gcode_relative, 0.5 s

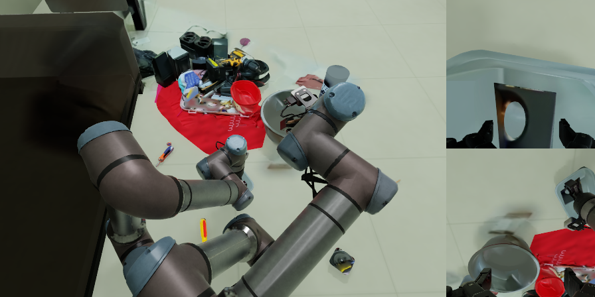R 369 -278 423, 47 -1 -88, 3 100 1, 88. L 380 -73 18, 0 0 -100, 83 56 0, 82. Camera -135 -47 1066, 56 2 -83, 1 -100 -2

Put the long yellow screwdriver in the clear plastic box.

T2 G91 G1 X-0.1 Y0.4 Z27.5 A0.0 B0.0 C0.0 S82.2
